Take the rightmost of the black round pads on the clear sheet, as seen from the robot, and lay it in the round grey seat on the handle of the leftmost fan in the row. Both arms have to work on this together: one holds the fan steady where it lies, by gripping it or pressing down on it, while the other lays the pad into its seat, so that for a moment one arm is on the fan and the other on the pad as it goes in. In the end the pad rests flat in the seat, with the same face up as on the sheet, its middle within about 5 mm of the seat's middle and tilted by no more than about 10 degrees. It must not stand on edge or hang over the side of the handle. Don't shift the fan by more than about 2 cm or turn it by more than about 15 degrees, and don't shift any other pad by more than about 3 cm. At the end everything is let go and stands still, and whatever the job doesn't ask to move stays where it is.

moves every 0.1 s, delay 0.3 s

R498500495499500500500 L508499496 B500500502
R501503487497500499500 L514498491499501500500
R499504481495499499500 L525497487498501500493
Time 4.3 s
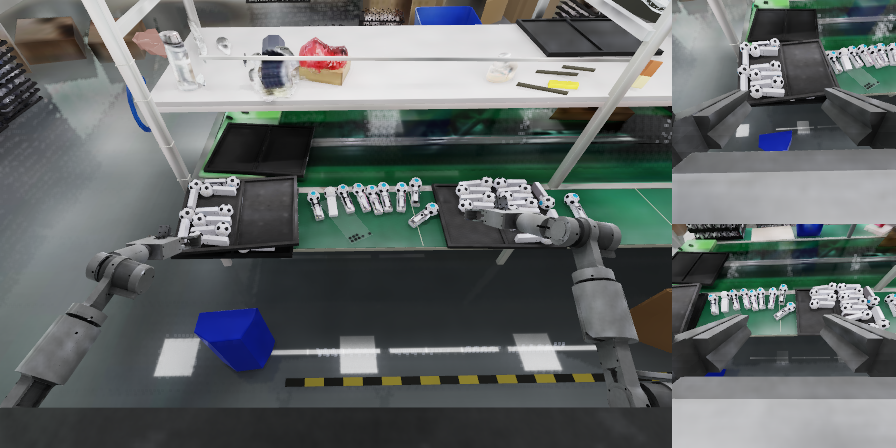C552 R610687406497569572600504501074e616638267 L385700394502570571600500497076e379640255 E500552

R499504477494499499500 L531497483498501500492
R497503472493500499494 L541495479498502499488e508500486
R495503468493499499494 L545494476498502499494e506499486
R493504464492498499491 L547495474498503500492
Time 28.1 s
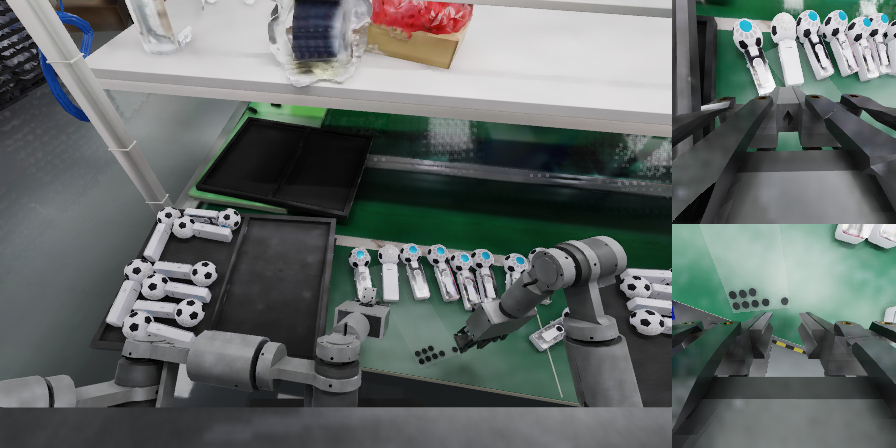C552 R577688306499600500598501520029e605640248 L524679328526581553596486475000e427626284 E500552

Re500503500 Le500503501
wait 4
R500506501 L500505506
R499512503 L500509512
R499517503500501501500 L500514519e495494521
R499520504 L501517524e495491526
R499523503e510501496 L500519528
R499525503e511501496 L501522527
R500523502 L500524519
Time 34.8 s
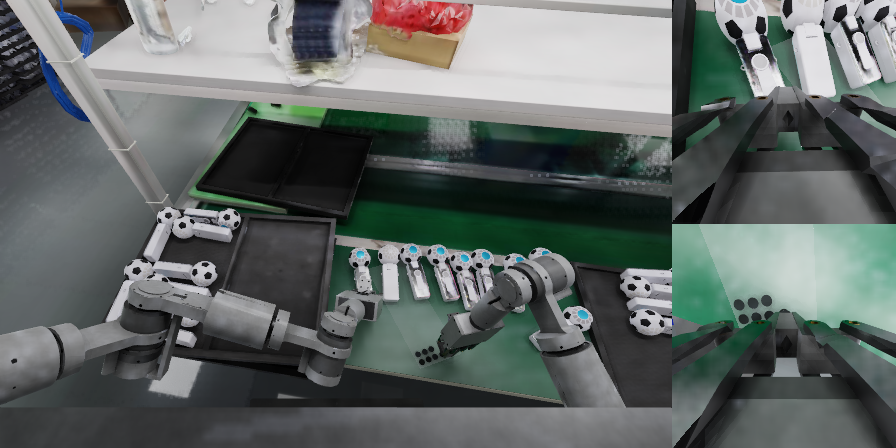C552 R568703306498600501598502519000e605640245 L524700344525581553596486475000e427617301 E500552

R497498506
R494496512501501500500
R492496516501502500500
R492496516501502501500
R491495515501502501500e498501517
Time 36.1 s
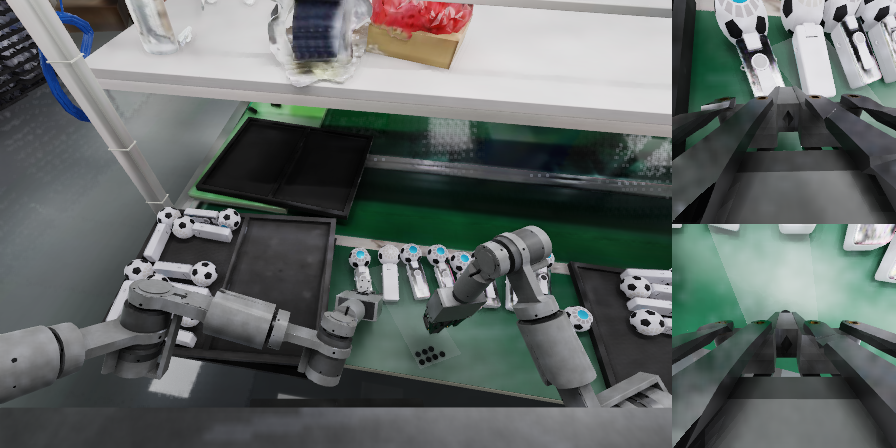C552 R561699319497600504599502513000e600640257 L524700344525581553596486475000e427616301 E500552

R492496516
R492495515502502500500
R492495515
R491495515501502501500e499497517
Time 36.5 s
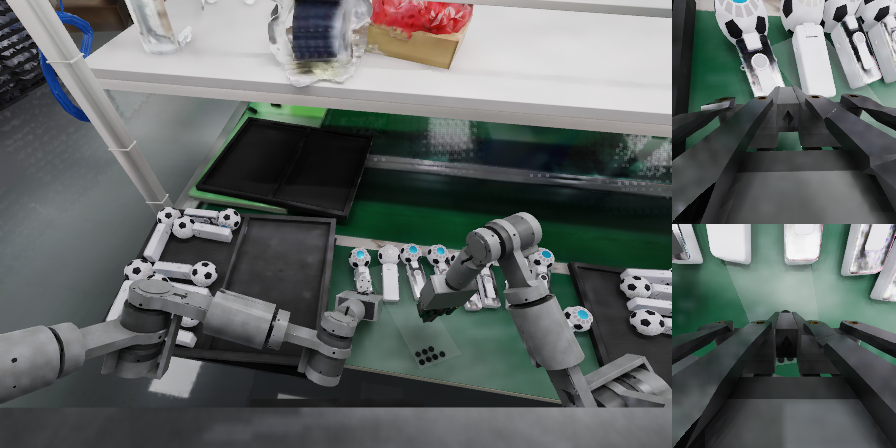C552 R557696327497600506599503510000e597639265 L524700344525581553596486475000e427616301 E500552

R491495516501502501500e500497518
R492496516501502500500
R490496515501502500500
R489496514502502500500
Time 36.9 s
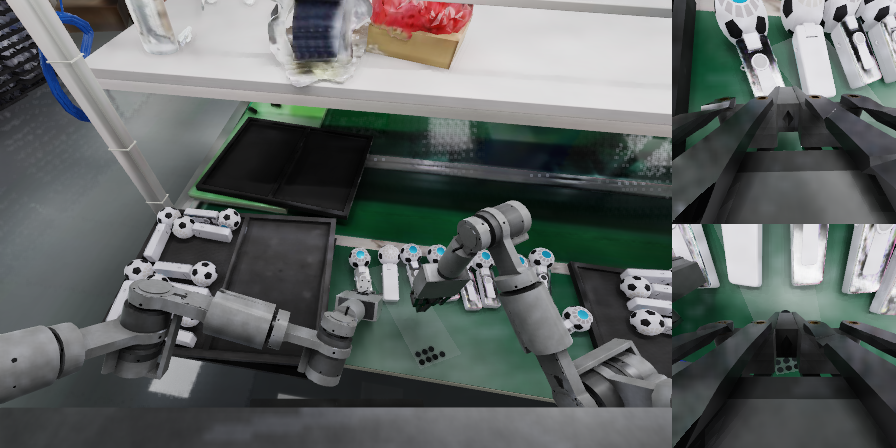C552 R554694333496600507600503506000e595637270 L524700344525581553596486475000e427616301 E500552

R489496514502502501500
R488496513501502501500e496496514
R487497513501502500500e497496515
R486497512502502500500
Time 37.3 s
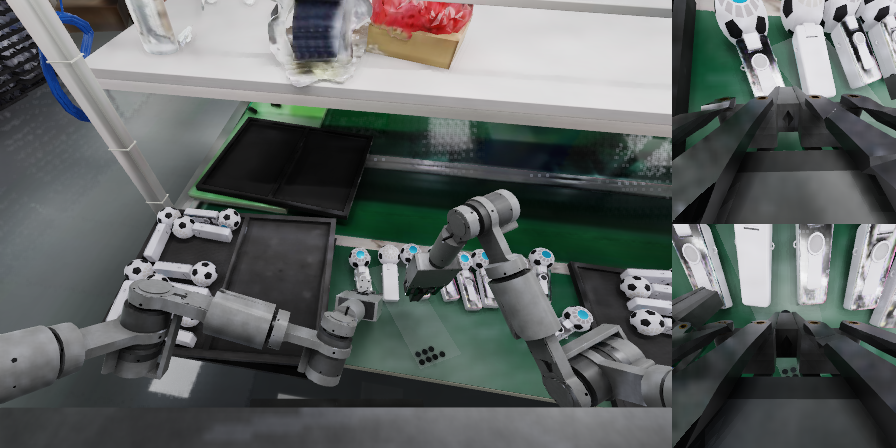C552 R550692339496599510600503504000e592636275 L524700344525581553596486475000e427616301 E500552

R487497511
R486497510501502500500
R485498510
R484498509e495495514
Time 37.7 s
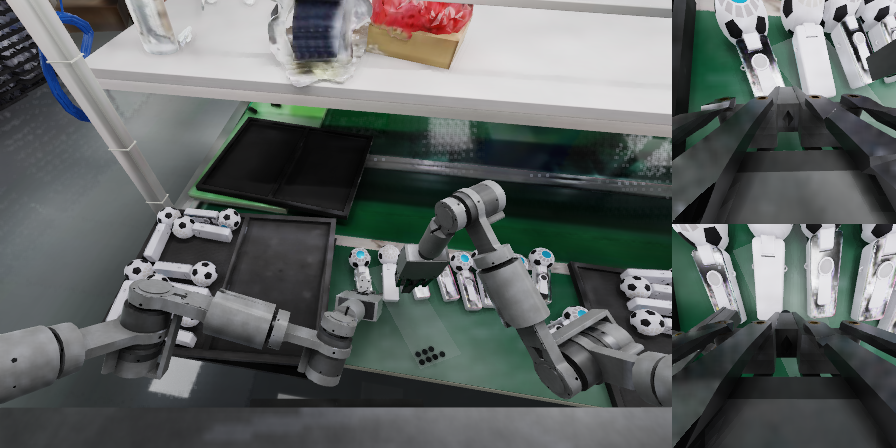C552 R545691344496599512600504500000e589634280 L524700344525581553596486475000e427616301 E500552

R484499508e497494515
R484499508
R483499507
R482499506
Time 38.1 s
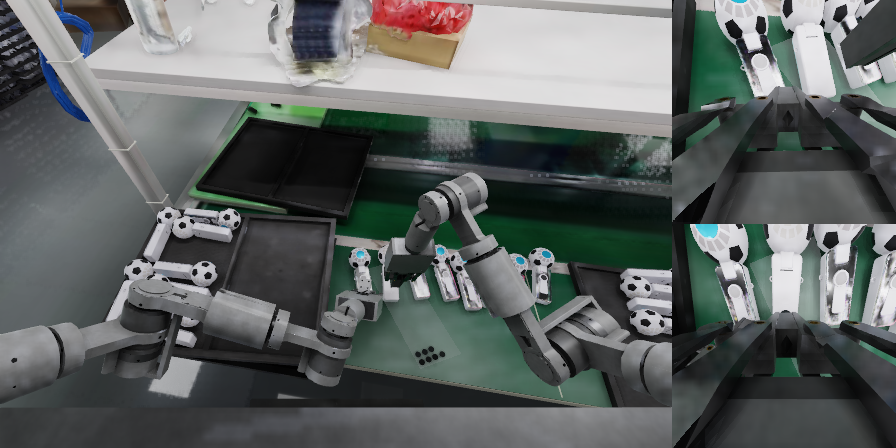C552 R538690347496599512600504498000e585631284 L524700344525581553596486475000e427616301 E500552

R483500505
R482500504e496494511
R482500503e497494512
R483500504
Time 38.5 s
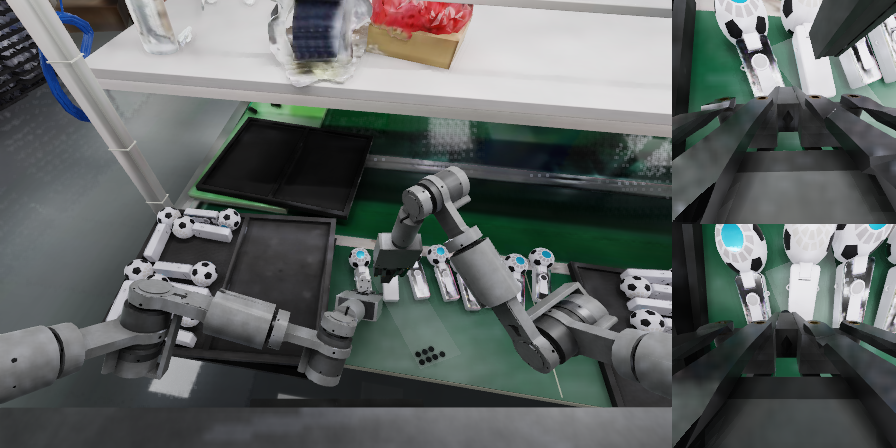C552 R532690350496599512600504498000e582629288 L524700344525581553596486475000e427616301 E500552

R483501503
R483501501
R485501501
R492501500e501498507
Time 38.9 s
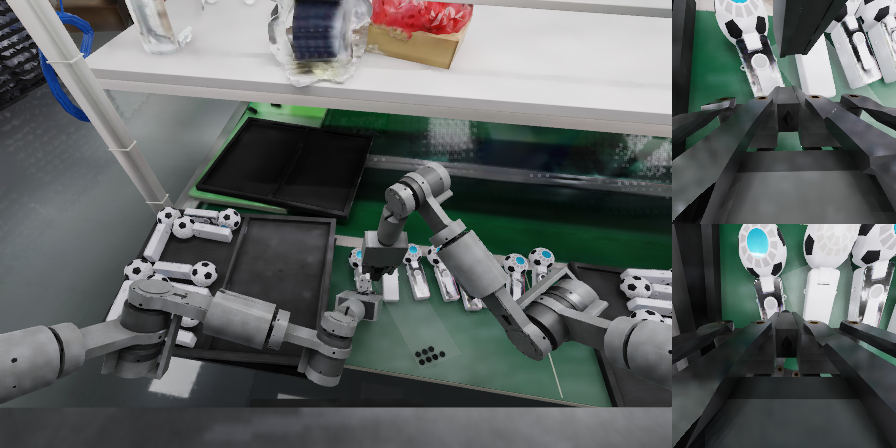C552 R525690352497599512600504498000e579626292 L524700344525581553596486475000e427616301 E500552

R497500500e505500506
hold
hold
hold
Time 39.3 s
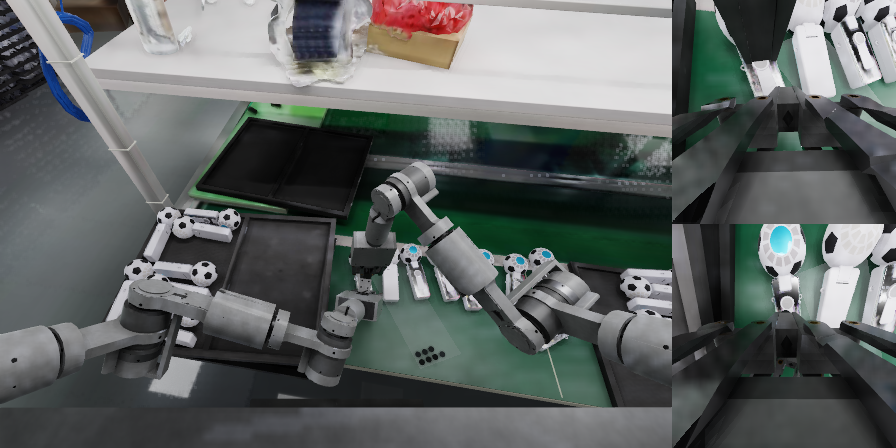C552 R519690351496599512600504499000e576624294 L524700344525581553596486475000e427616301 E500552

hold
R501504501
R501507503
R501508504
R500508503
R500508503e508500507 L500502500e500496507
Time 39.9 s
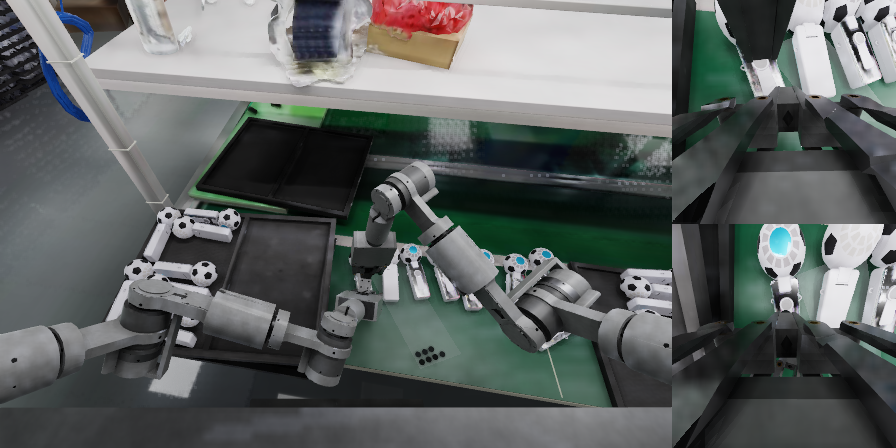C552 R520691352496599512600504498000e576624294 L524700344525581553596486475000e427616301 E500552

R500508503e509500508 L500503500e500495508
R501507504
R501508503 L500502500
R501508503 L500504499
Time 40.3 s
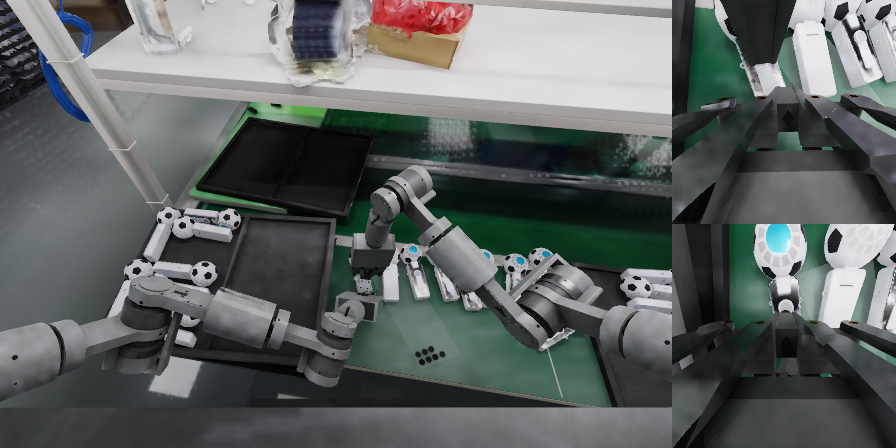C552 R520694353497599512600504498000e578624296 L524700344525581553596486476000e427616302 E500552

R500508503 L500504499
R500508503 L499503499e500496507
R500508502e507500505 L499503499e499495508
R500508501e508501505 L498503500
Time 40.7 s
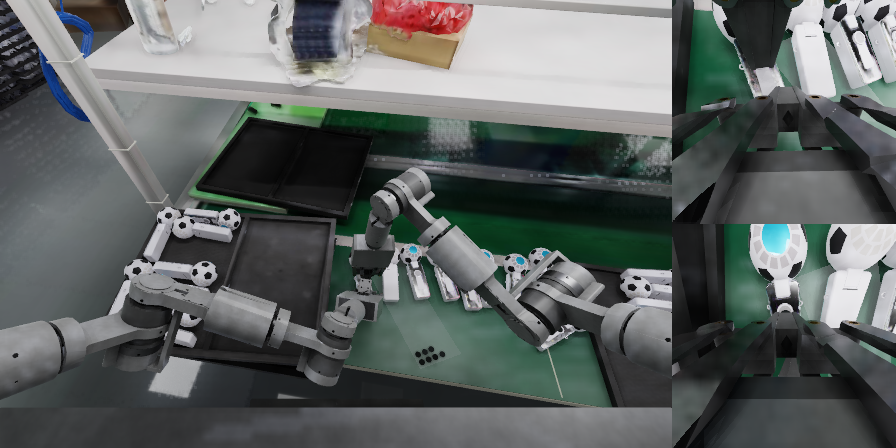C552 R520697355497599512600504498000e579624297 L525700344526581553596486475000e428615303 E500552

R501508502 L498503499
R500505501 L498503499
L499503499
L499503499
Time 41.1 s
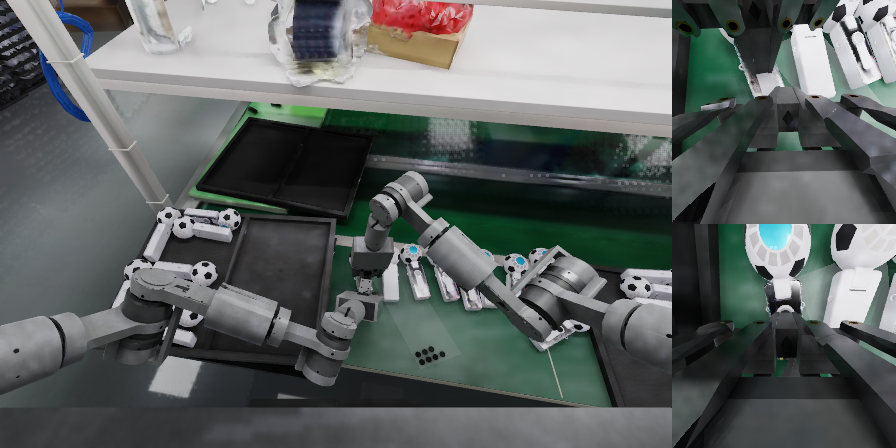C552 R520700355497599512600504499000e580624298 L525700345526580553596486475000e428614304 E500552

L499502499
L498502499
L499503499
L499503499
L498503499
L499502499
L499502499
L498503498
L498503499
L499502499
L499503498
L499503499
L499502499
R500501500 L498502499
R500503500 L498503499
R500502500 L499503498
L499503498
L499503499
L499502499
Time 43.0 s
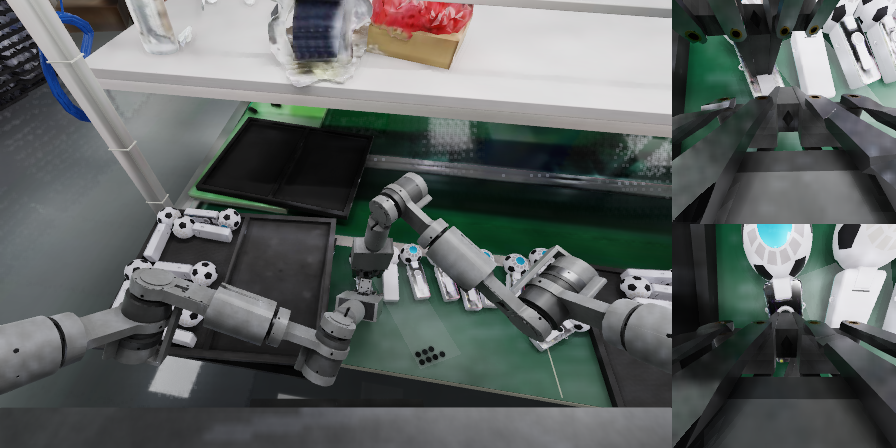C552 R520701356496599512600504498000e580624298 L525700345526580553596485475000e428614304 E500552

L499502499
L498503499
L499503498
L499502499
L499502499
L499503499
L498503499
L499502498
L499503498
L499503499
R500501500500500501518 L499502499
R500501500500500501518 L499502499
R500501500500500500516 L498503499
R500501500500500499505 L498503499
L499503499
L499503498
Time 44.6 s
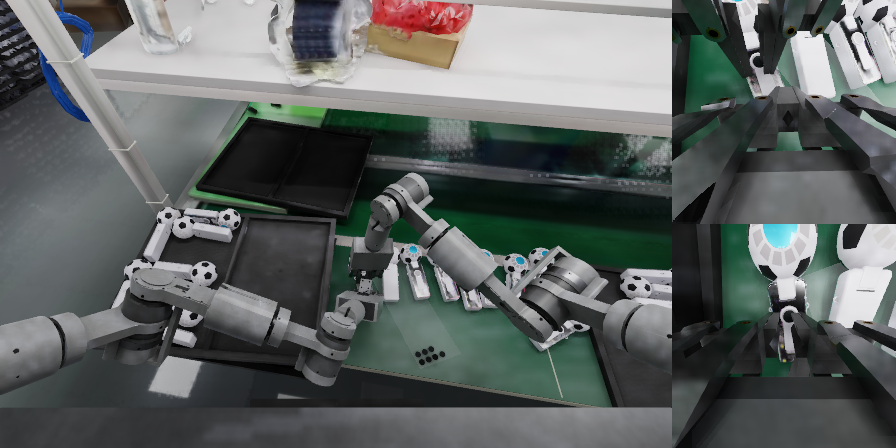C552 R519701356495599512600506499014e581624298 L525700345526580554596486475000e428614304 E500552

L499502498
R500498499 L498502499
R501494499 L498503499
R501491499 L500497498
R500490498 L502491498
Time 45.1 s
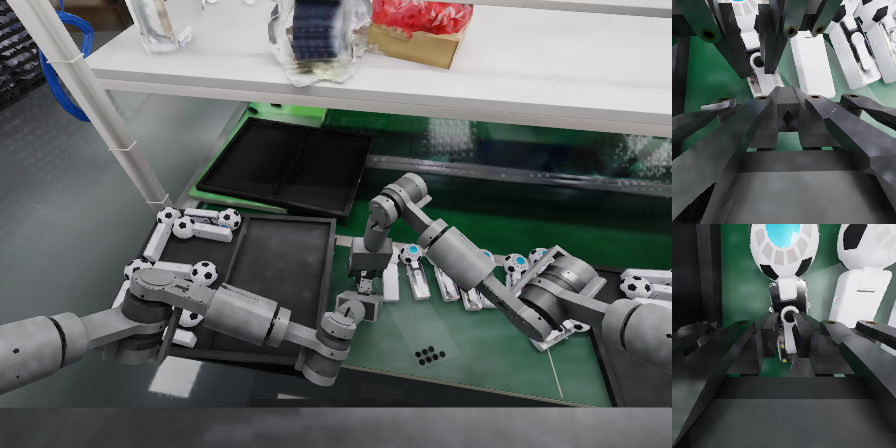C552 R519701356496599512600505499016e580624298 L525700345526580553596485474000e428614304 E500552

R501488497 L502488492
R501486496 L502486486
R502486494e508501504 L502485480e503496504
R503487493e509501504 L502483477e504496503
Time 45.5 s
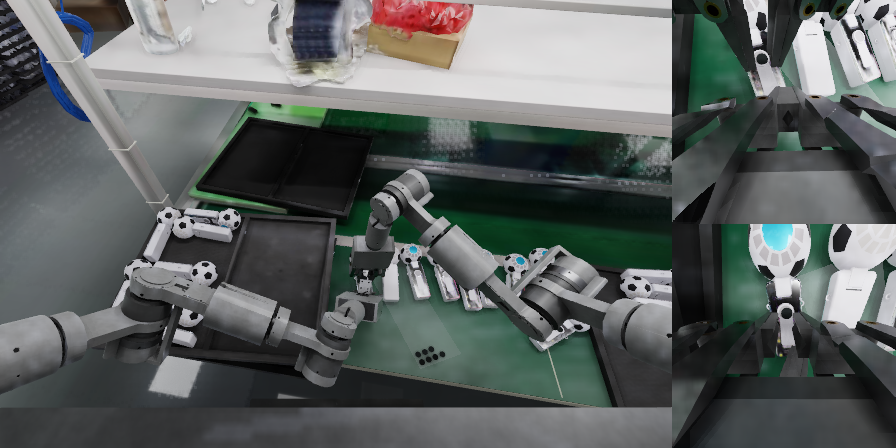C552 R520698355496599512600504499016e581624298 L524699343526581553596486476000e428613305 E500552

R505489494 L502483476
R504490494 L502484477
R503492494 L501487480
R503493494 L501489483
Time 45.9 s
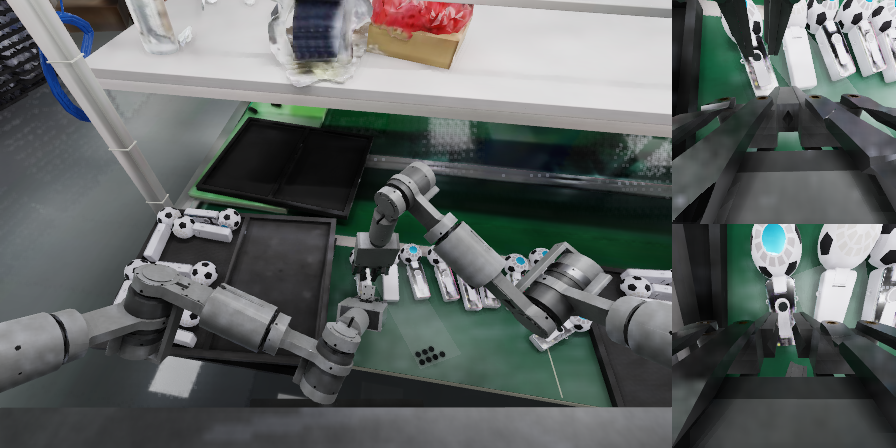C552 R522692352496599513600504499016e583624299 L525692335526581553596486475000e429612305 E500552

R502495496 L500492487
R502496497 L500495490
R501498498 L500498495
Re504500503 L500501498e501496505
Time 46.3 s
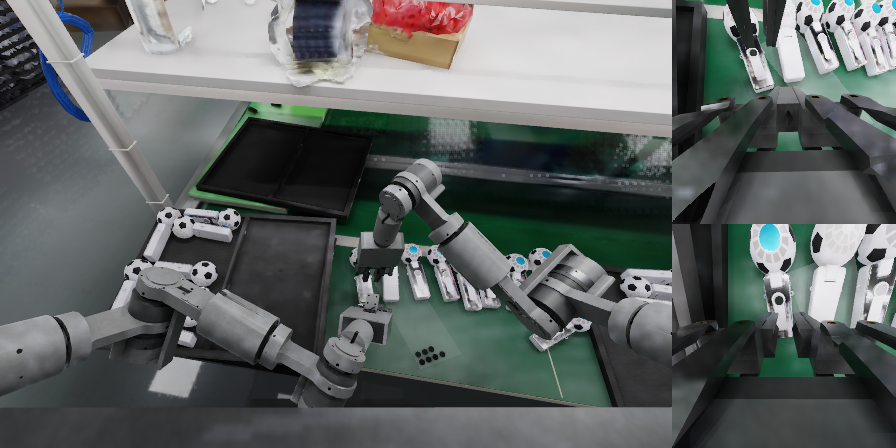C552 R523688350497599513600504499016e584624299 L526686327526581553596486475000e431612304 E500552

Re504500503 L500502499e500496505
hold
hold
hold
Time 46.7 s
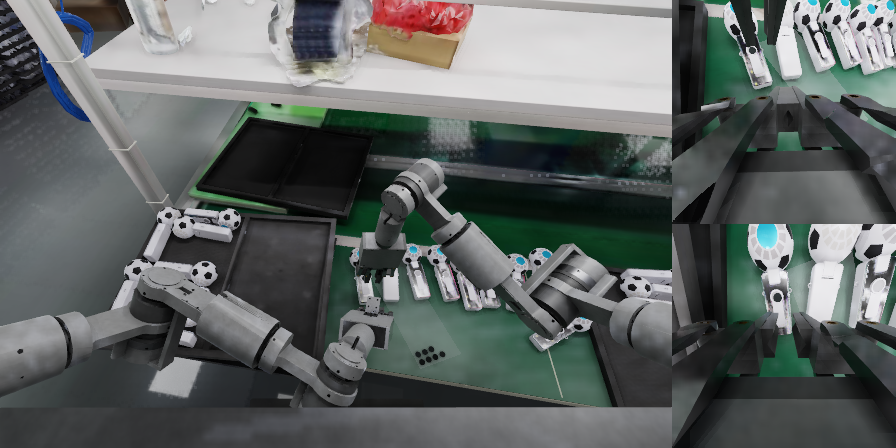C552 R524688349496599512600504498016e585625299 L526684326526581553596486475000e432612304 E500552

hold
hold
hold
hold
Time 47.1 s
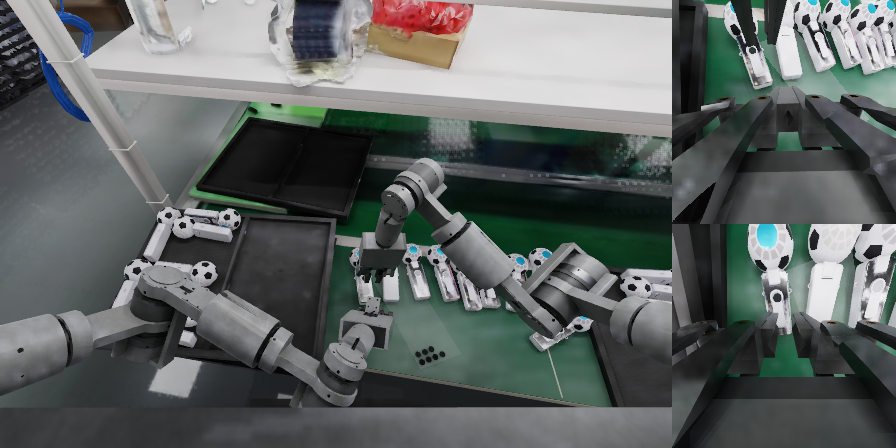C552 R524688349496599512600504499016e585624300 L526684325525581553596486475000e432611304 E500552

hold
hold
hold
hold
